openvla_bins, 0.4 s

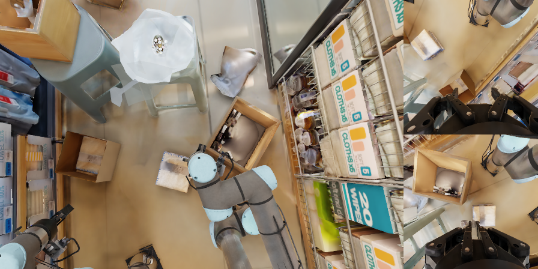R -22 102 959, -9 4 100, -32 95 -6, 14. L -517 299 884, -14 -5 99, -73 68 -7, 88. Camera 1341, 0 -14 -99

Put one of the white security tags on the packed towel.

125 130 126 127 127 127 0 128 128 128 128 128 128 255
